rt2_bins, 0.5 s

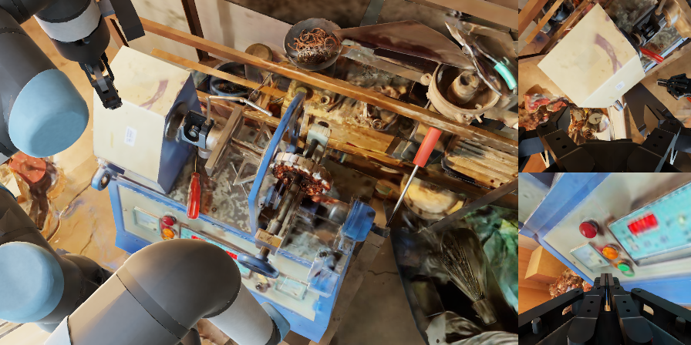R 129 186 -72, 59 58 -56, 6 -73 -69, 1. L 328 317 305, -2 3 -100, -65 -76 -1, 85. Camera 79 -69 971, 30 14 -94, 41 -91 -1

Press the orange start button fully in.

0 141 142 116 128 117 118 255 128 128 128 128 128 128 0
